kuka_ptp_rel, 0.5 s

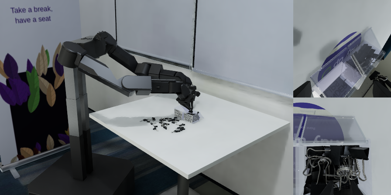R joints -63 -9 49 -30 -26 27 53, 636 85 85, 36 31 -88, 84 -52 16, 16. L joints 45 -29 -29 49 113 35 -58, 598 263 58, 40 -72 -56, 62 -24 75, 60. Camera 987 -1670 802, -32 88 -34, 94 34 0

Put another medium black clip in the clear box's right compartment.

R: PTP_REL {A1 -0.32, A2 -0.90, A3 0.91, A4 4.61, A5 1.00, A6 0.89, A7 -4.15}
R: GRIP(0.0)
L: GRIP(60.5)
